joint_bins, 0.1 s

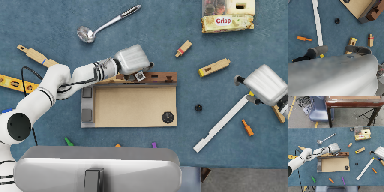R joints 51 -55 -36 -72 -94 83 27, 386 -347 216, -1 27 -96, 75 64 17, 41, tips 3 95 122, -9 131 148, -17 78 93, -35 75 87, -51 83 81. L joints -85 -90 2 -52 114 29 -45, 461 -23 117, -29 -19 -94, 52 -86 1, 37, tips -1 88 123, 19 121 151, 18 80 75, 34 84 73, 51 87 68. Camera 226 -42 1136, 15 0 -99, 0 -100 0

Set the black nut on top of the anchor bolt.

136 139 129 96 143 114 110 112 128 128 128 128 128 128 128 128 128 128 128 128 128 128 128 125 136 129 122 128 128 124 106 128 128 128 128 128 128 128 128 128 128 128 128 128 128 128
